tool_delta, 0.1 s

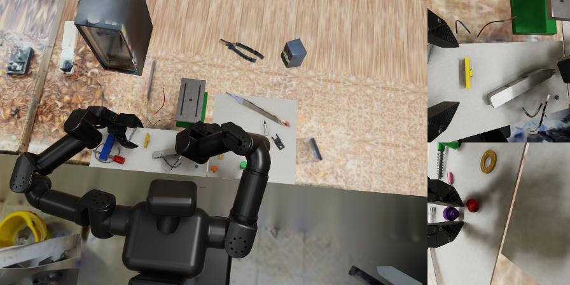R 85 1423 432, 63 76 13, -21 0 98, 24. L -321 1379 424, 42 90 -8, -20 0 -98, 82. Camera 1445, 0 96 28, 100 0 0

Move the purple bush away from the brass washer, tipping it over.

R500500500499500501515 L500500500500500500501
